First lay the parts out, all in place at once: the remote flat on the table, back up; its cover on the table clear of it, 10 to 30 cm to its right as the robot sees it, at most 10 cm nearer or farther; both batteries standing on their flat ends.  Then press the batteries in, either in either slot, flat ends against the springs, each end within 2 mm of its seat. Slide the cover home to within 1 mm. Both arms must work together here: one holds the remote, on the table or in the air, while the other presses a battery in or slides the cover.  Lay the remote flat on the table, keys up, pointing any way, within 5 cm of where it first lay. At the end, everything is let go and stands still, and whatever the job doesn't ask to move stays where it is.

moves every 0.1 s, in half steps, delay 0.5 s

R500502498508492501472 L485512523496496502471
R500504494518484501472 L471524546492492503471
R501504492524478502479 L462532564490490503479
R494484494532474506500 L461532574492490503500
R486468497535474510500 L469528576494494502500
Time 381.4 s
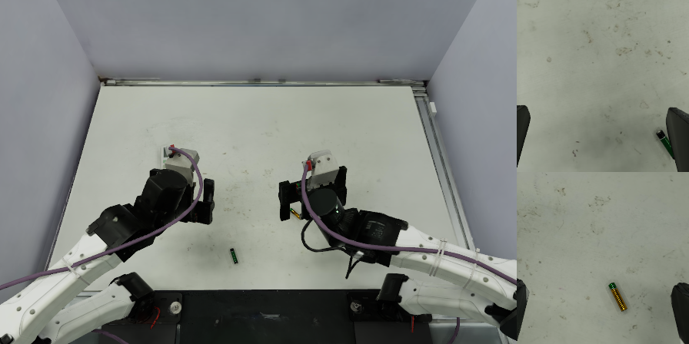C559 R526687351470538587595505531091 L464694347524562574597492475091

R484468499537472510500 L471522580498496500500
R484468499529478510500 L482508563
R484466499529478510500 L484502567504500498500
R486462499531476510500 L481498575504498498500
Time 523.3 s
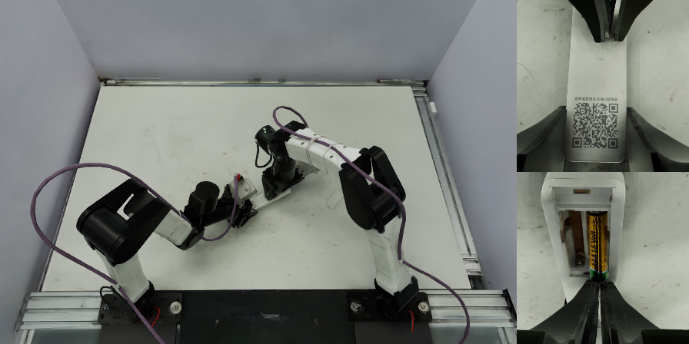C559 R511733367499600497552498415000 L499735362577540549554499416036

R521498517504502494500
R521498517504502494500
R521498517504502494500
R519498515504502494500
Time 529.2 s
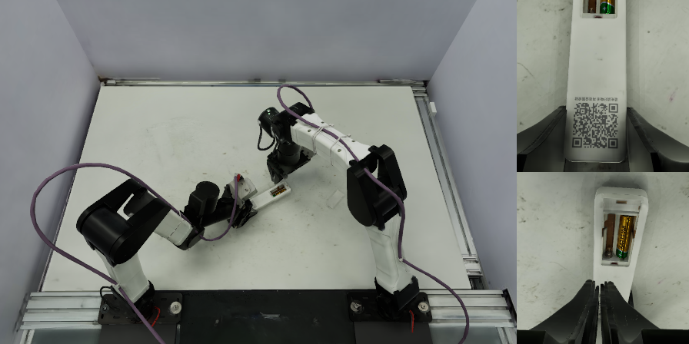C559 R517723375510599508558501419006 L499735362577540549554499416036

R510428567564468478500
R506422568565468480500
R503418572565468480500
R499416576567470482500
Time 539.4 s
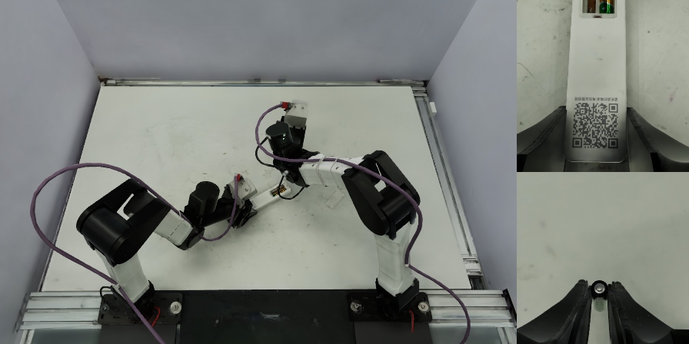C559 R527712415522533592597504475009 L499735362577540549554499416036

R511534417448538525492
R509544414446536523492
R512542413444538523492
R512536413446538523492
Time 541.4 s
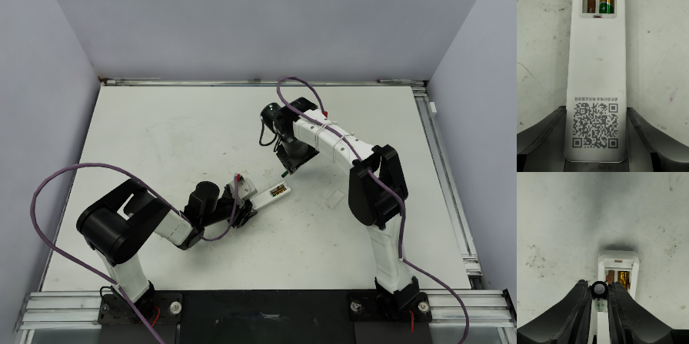C559 R526721382525595519554502416009 L499735362577540549554499416036

R490528475490502497492
R494524476490500497492
R497520478490502497492
R499516480490502497492
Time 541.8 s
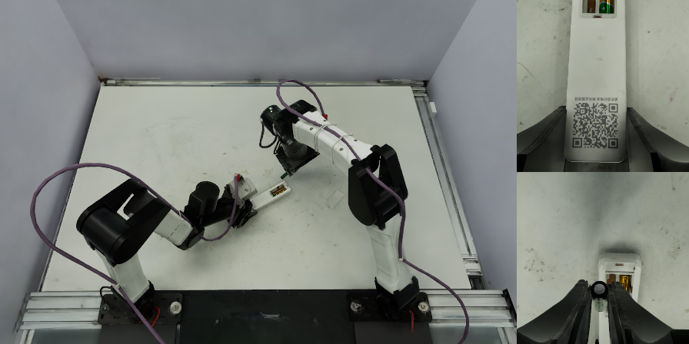C559 R525723382525595518552503415009 L499735362577540549554499416036

R501516478490502497492
R501516478490500497492
R501514478490500497492
R501512480492500498492
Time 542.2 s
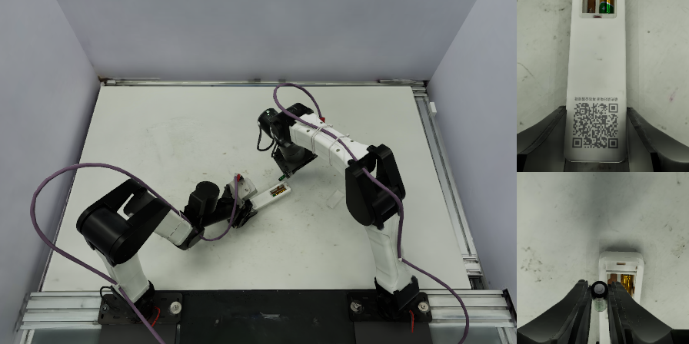C559 R524724381525595518552503415009 L499735362577540549554499416036

R503508486494500498492
R505504488
R506500494
R504500496
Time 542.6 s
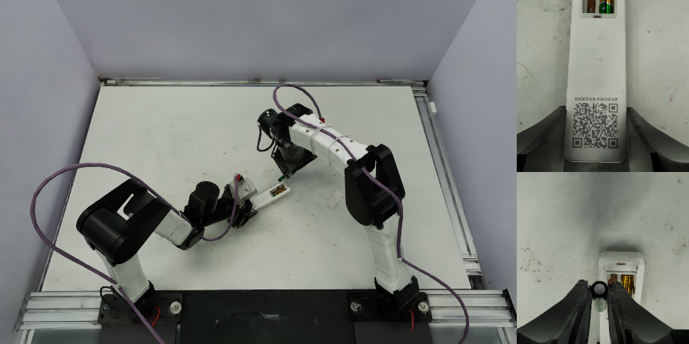C559 R524725381525595517552502414009 L499735362577540549554499416036

R504498498
hold
hold
hold
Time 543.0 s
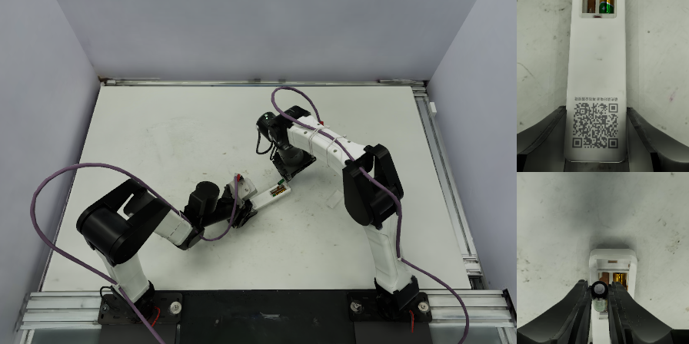C559 R524726379525596514552499414009 L499735362577540549554499416036

hold
R500498502
hold
R500496502
R500496504
R494504500
R486512495
R482518493
R478522493
R476522496
R480520503
R482522505
R482524503502500502492
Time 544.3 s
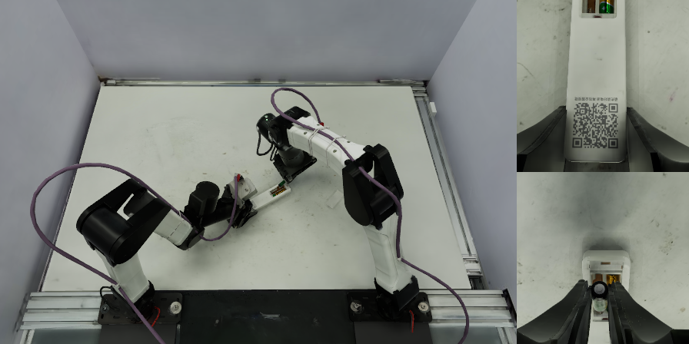C559 R524727378526596513552498414009 L499735362577540549554499416036

R480526503
R478526501
R482522503
R484516503
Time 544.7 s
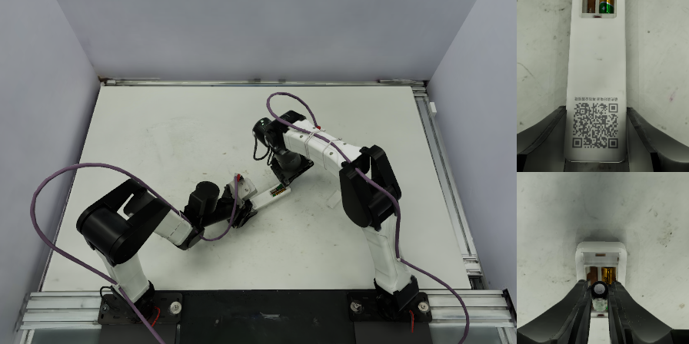C559 R522728376527596513552497415009 L499735362577540549554499416036

R488512505
R490512505
R490512505
R490512505
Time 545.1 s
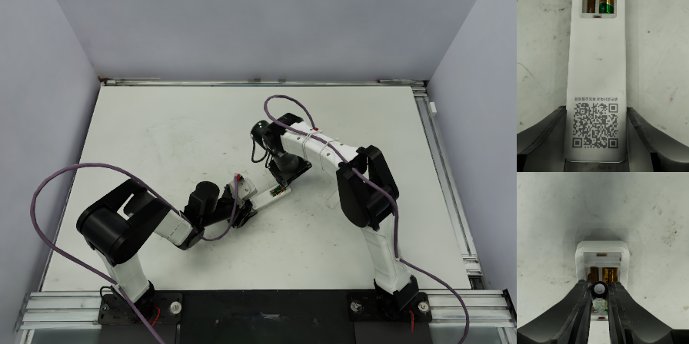C559 R521731375527595513552497415009 L499735362577540549554499416036

R490512505
R492508503
R494504502
hold
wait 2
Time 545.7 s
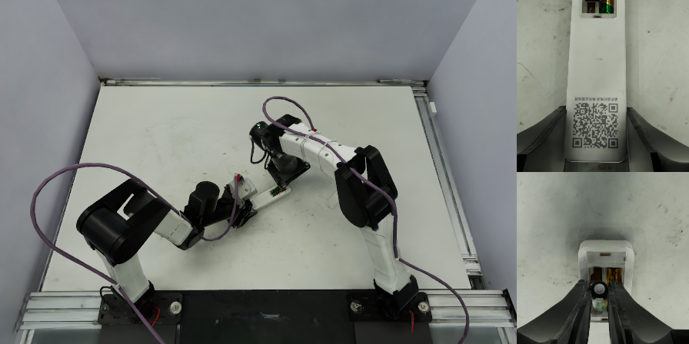C559 R520732376526596514552498415009 L499735362577540549554499416036

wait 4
R498496502502498500514
R498494502502498500511
R500494502502500500510
R504494500
R508462499
R510432499
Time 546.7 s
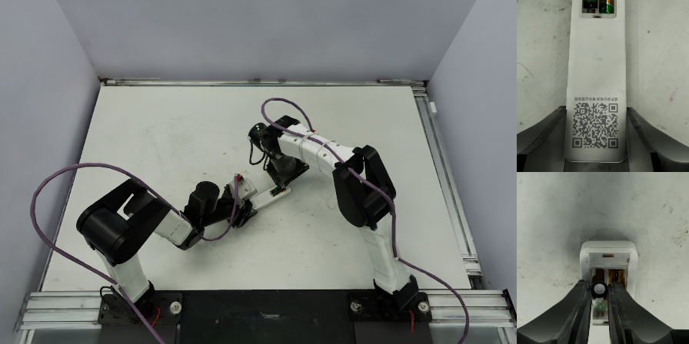C559 R519732376526596514552498415009 L499735362577540549554499416036

R529434510505498488481
R549448517507498482481
R567472514508498474488
R567476514508498474500
